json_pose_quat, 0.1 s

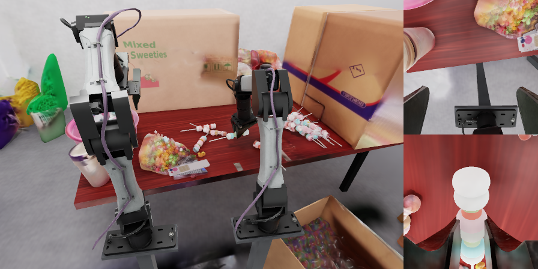R 416 -203 65, 14 -20 -97, -97 -23 -10, 21. L 272 232 309, 47 0 -89, -2 -100 -1, 87. Camera -377 59 637, 81 -10 -58, -12 -99 0
{"right": {"position": [0.416, -0.203, 0.065], "rotation": [0.032, 0.776, -0.619, 0.119], "gripper": 0.021}, "left": {"position": [0.272, 0.232, 0.309], "rotation": [0.001, -0.971, 0.010, -0.240], "gripper": 0.087}}

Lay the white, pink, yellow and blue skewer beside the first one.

{"right": {"position": [0.396, -0.216, 0.070], "rotation": [0.015, 0.894, -0.431, 0.122], "gripper": 0.018}}
